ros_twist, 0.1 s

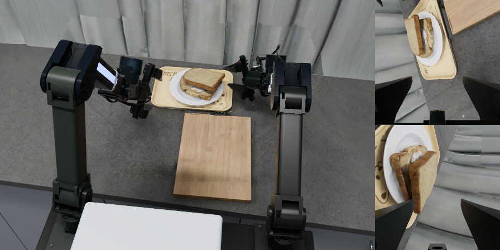R 593 -105 123, 49 79 -36, 21 29 93, 63. L 460 126 152, 66 -31 -68, -62 28 -73, 83. Camera -422 -67 1015, 66 7 -75, 10 -100 0

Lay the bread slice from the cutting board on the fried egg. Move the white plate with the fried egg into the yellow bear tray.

right_twist: {linear: {x: -0.035, y: -0.048, z: 0.126}, angular: {x: 0.00, y: 0.03, z: 0.01}}
right_gripper: {position: 0.063}
left_twist: {linear: {x: 0.000, y: 0.000, z: 0.000}, angular: {x: 0.00, y: 0.00, z: 0.00}}
left_gripper: {position: 0.084}
